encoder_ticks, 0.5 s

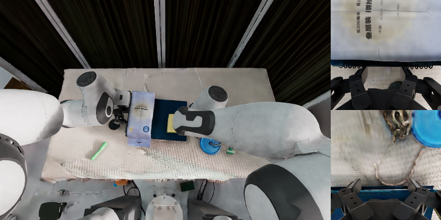R joints 5 21 10 -139 18 161 44, 471 -99 31, 0 17 -99, -100 1 0, 85. L joints 34 18 -34 -141 -2 156 49, 483 217 61, 0 -19 -98, -100 -1 0, 60. Camera 185 6 879, 38 2 -93, 6 -100 1
2110,2286,2166,465,2254,3881,2547,85,2439,2258,1665,449,2026,3818,2602,60

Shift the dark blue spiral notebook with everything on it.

2137,2190,2256,336,2332,3929,2561,85,2528,2109,1519,266,1780,3865,2750,60
